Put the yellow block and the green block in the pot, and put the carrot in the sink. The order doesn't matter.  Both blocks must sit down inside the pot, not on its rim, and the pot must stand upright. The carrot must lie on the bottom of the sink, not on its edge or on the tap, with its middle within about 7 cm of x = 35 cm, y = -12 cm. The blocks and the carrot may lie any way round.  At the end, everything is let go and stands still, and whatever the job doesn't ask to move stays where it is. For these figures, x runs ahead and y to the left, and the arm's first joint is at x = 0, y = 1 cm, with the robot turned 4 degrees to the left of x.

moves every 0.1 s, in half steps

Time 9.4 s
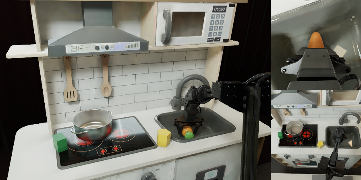C523 R547614423493597522400494495037

R507524498
R507518498
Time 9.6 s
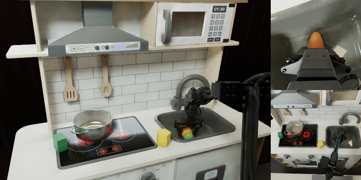C523 R547616423493597522400494495037

R507512498499502501514
R507510498499502501514
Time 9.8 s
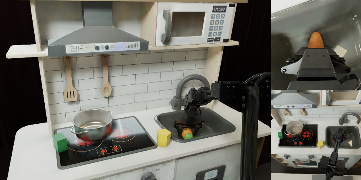C523 R547616423492597522400493495037

R507508498500502500511
R507508498
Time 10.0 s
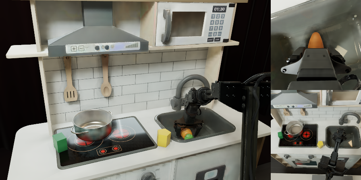C523 R547616423492597522400493495049

R507508498
R506506500
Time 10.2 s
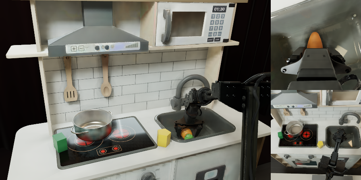C523 R547616423492597522400493495049

R504504499
hold
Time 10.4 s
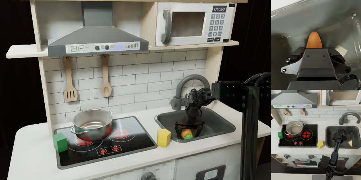C523 R548617423492597522400493496049

hold
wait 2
R497472503
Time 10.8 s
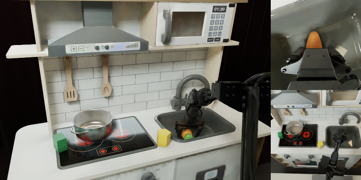C523 R548617423492597522400493496049

R494442506503500500500
R490420502
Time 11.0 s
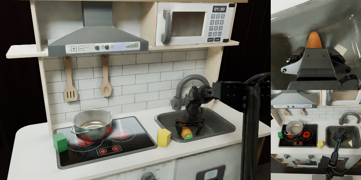C523 R548613423492598521400493496049

R487410496
R476418474
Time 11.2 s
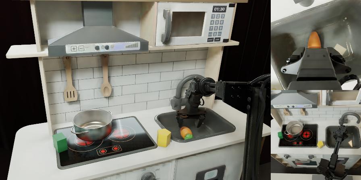C523 R547605422492597522400493496049

R464428451501500499500
R452442443
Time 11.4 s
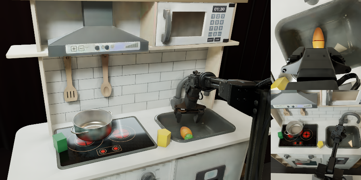C523 R544598417492597522400493497049

R451458441
R454464441
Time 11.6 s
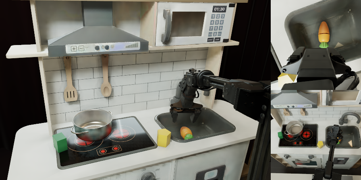C523 R540595412492597522400493497049

R452470440
R451474439
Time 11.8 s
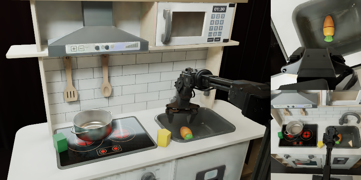C523 R535593406492597522400492497049

R455478443501500499500
R470482462
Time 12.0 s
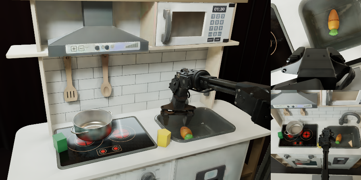C523 R532592402492597522400493497049

R474486469
R477490466
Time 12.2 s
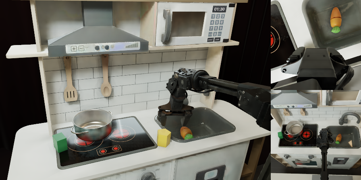C523 R529591399492597522400493497049

R474492466
R480492472
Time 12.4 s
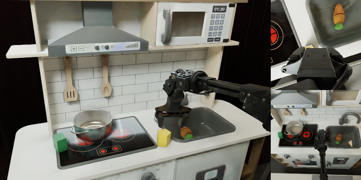C523 R527590396492597522400493497049

R484492476
R488492480
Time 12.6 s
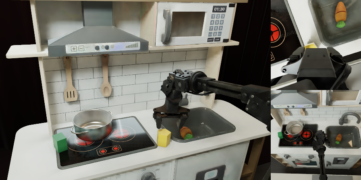C523 R526590394492597522400493497049

R488498486
R489502489
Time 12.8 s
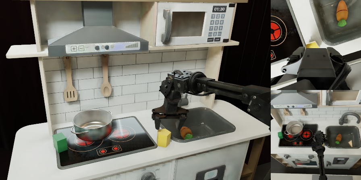C523 R525590393492597521400493497049

R489504489
R489506489503500500500
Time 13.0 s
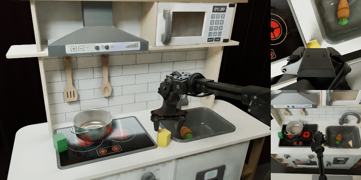C523 R524591392492598521400493497049

R491502492
R493498496
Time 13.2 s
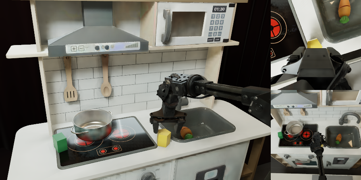C523 R524592391493598520400494497049

R494496497
R497496497
